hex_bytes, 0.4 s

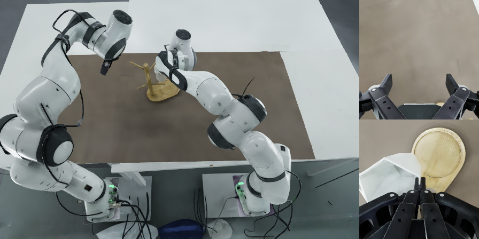R -68 968 790, -26 95 15, 70 29 -65, 3. L -352 797 688, -45 89 10, 22 0 98, 88. Camera 1118, 0 89 45, 100 0 0

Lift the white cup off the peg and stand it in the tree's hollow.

7FE91980C6218DCA23FF18007FE7FD7E77EE7FC000
